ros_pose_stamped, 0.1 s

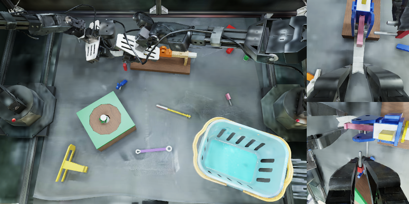R 169 112 90, 9 50 -86, -6 -86 -51, 4. L 226 175 37, 1 -55 -84, -100 0 -1, 19. Camera -248 -5 862, 32 2 -95, 2 -100 -2
right_pose: {position: {x: 0.1689, y: 0.1116, z: 0.0900}, orientation: {x: -0.964, y: 0.041, z: -0.035, w: 0.262}}
right_gripper: {position: 0.0044}
left_pose: {position: {x: 0.2264, y: 0.1751, z: 0.0369}, orientation: {x: 0.678, y: -0.678, z: 0.204, w: 0.198}}
left_gripper: {position: 0.0191}

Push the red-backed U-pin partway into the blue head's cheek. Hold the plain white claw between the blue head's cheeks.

right_pose: {position: {x: 0.1765, y: 0.1131, z: 0.0911}, orientation: {x: -0.962, y: 0.041, z: -0.040, w: 0.267}}
right_gripper: {position: 0.0000}
left_pose: {position: {x: 0.2264, y: 0.1749, z: 0.0371}, orientation: {x: 0.678, y: -0.678, z: 0.204, w: 0.198}}
left_gripper: {position: 0.0000}
